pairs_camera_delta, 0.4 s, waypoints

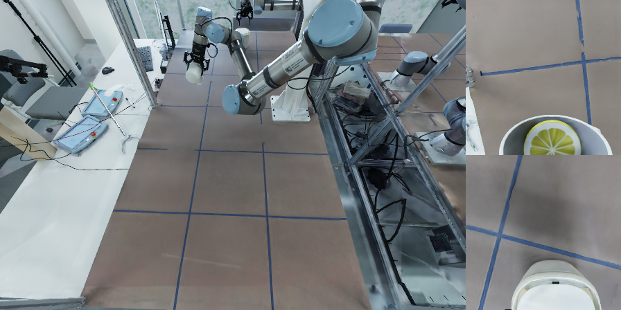R 100 -1158 1773, 0 56 83, -98 19 -12, 88. L -226 -490 1186, -29 66 69, 95 30 12, 81. Camera 1024, 0 -56 -83

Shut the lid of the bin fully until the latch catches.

R: position x=-1 y=+0 z=+0 rotation rx=+0.0 ry=-0.1 rz=+0.1 grip=-1 | L: position x=-10 y=+29 z=+77 rotation rx=+11.6 ry=-24.7 rz=-11.5 grip=-14
